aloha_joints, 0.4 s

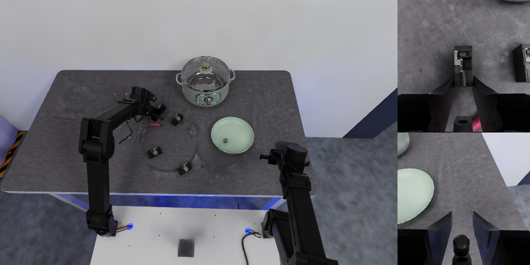R joints -11 49 26 -18 0 0, 270 -358 124, 75 -14 -65, -19 -98 0, 31. L joints -9 130 95 -22 14 22, 534 178 23, 47 -32 -82, -57 -82 -1, 26. Camera -122 -44 926, 52 1 -86, 1 -100 -1
[-0.164, 2.274, 1.650, -0.389, 0.251, 0.381, 0.29, -0.191, 0.851, 0.451, -0.307, -0.008, -0.006, 0.35]

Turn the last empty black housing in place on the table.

[-0.104, 2.389, 1.849, -0.607, 0.441, 0.752, 0.17, -0.191, 0.851, 0.451, -0.307, -0.008, -0.006, 0.36]
